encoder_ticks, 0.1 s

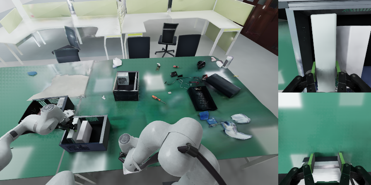R joints 27 13 22 -151 -15 160 61, 262 16 21, -1 -2 -100, 3 -100 2, 60. L joints -70 -60 85 -136 65 111 -21, 459 473 162, 7 -1 -100, -3 -100 1, 45. Camera -45 -58 1095, 69 -3 -73, -7 -100 -2
2353,2195,2297,334,1883,3872,2740,60,1246,1370,3016,505,2792,3314,1809,45

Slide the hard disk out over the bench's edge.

2351,2185,2306,333,1897,3881,2734,60,1246,1370,3016,505,2792,3314,1809,4
